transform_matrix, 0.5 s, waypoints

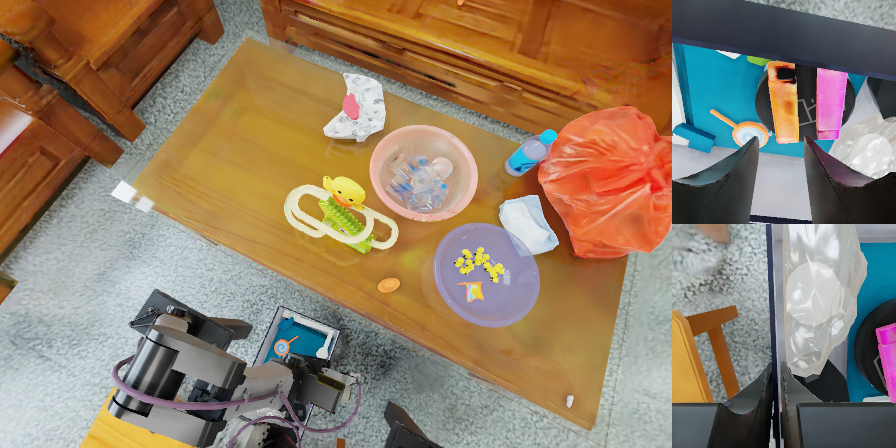R -124 34 97, -3 63 -77, 100 6 0, 5. L 22 38 114, 1 -15 -99, -96 -27 3, 33. Camera 151 -3 986, 29 14 -95, 44 -90 0
right matrix: -0.047 0.998 -0.035 -0.124 0.772 0.058 0.633 0.034 0.634 0.003 -0.774 0.097; gripper: 0.005
left matrix: 0.269 -0.963 0.015 0.022 -0.952 -0.268 -0.148 0.038 0.147 0.026 -0.989 0.114; gripper: 0.033

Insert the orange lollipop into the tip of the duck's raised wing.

right matrix: -0.047 0.998 -0.042 -0.125 0.774 0.063 0.630 0.033 0.632 -0.003 -0.775 0.097; gripper: 0.000
left matrix: -0.427 -0.898 -0.108 0.055 -0.891 0.438 -0.117 0.063 0.152 0.047 -0.987 0.125
